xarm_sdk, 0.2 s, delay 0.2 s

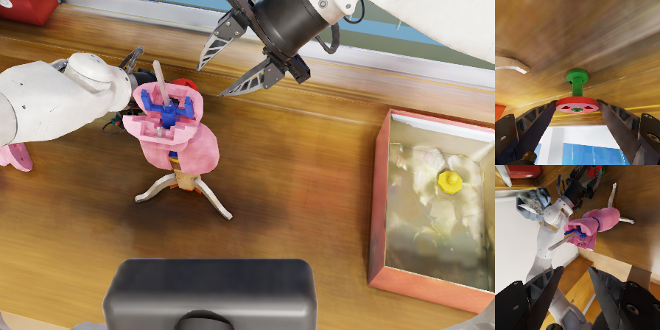R 389 26 391, -20 75 -63, -34 -65 -68, 45. L 615 139 68, 52 -48 -71, 68 73 0, 68. Camera 0 -25 854, 49 2 -87, 2 -100 -1
right.set_servo_cartesian([388.8, 26.3, 391.4, -132.8, 22.9, -4.6])
right.set_gripper_position(468)
left.set_servo_cartesian([615.0, 138.7, 68.1, 179.6, 44.7, 136.7])
left.set_gripper_position(698)

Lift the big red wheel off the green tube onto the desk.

right.set_servo_cartesian([388.8, 26.4, 391.6, -132.9, 22.9, -4.6])
right.set_gripper_position(474)
left.set_servo_cartesian([615.9, 139.2, 79.3, 179.5, 44.8, 136.7])
left.set_gripper_position(276)
